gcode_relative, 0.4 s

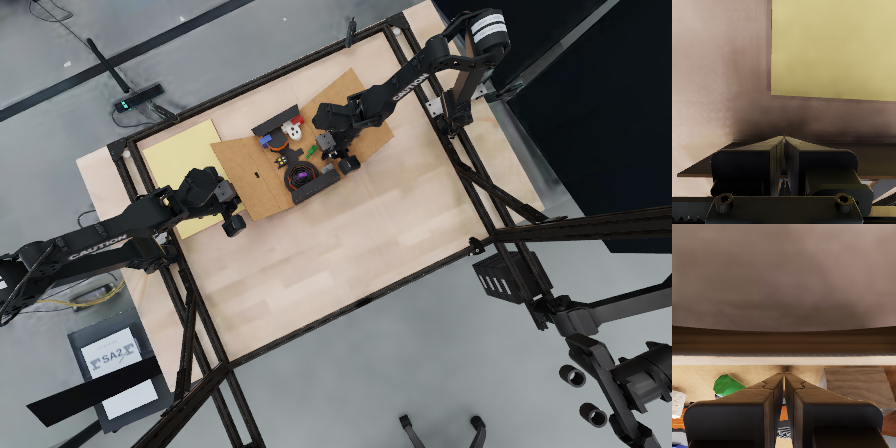R 67 -83 14, -4 57 -82, -100 -8 0, 0. L 43 185 66, 4 -56 -83, 100 8 -1, 0. Camera -201 4 871, 8 -3 -100, -43 -90 -1

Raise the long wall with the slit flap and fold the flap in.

T1 G91 G1 X0.4 Y-0.4 Z0.0
T2 G91 G1 X1.7 Y-18.8 Z14.1 A-4.2 B-0.5 C0.2 S0.0
